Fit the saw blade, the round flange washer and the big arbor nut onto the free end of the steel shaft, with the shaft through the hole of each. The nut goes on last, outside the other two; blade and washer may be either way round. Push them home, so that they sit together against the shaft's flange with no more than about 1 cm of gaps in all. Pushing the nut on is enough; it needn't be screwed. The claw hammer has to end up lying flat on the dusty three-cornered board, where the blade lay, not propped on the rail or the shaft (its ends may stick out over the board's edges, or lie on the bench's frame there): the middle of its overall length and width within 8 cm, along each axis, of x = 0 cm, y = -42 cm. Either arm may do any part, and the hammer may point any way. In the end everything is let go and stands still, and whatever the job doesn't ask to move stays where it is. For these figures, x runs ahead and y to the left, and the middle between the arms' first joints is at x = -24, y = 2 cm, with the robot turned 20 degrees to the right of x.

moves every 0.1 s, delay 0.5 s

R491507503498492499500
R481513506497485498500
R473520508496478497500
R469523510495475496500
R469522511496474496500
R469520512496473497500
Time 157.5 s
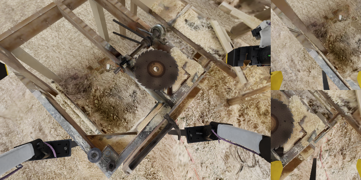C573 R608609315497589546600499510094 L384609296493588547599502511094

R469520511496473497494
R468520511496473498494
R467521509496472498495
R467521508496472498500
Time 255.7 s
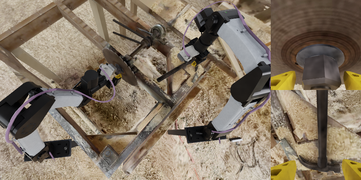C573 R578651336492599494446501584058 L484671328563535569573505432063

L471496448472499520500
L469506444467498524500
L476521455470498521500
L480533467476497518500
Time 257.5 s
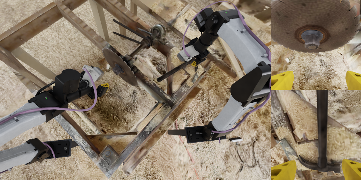C573 R578651336492599494446501584058 L470649306555560558572501431065

L495517493494499504500
L495518493494499505500
L495518493494499505500
L495517493494498505500
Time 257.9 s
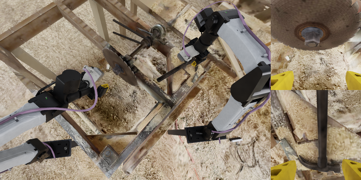C573 R578651336492599494446501584058 L469649305554561558573501431065

L495517493494498504500
L495517493494499504500
L496517493494499504500
L496517493494499504500
L495517493495499505500
L495517493495499505500
L495517493495499504500
L496517493494499504500
L496517493494499504500
L495517493494499504500
L495517493495499505500
L495517493495499505500
L495517493495499505500
L496517493494499504500
L496517493494499504500
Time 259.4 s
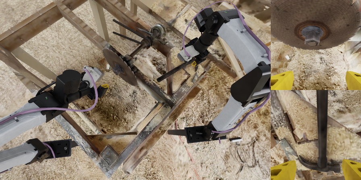C573 R578651336492599494446501584058 L469650305554561558573501431065

done
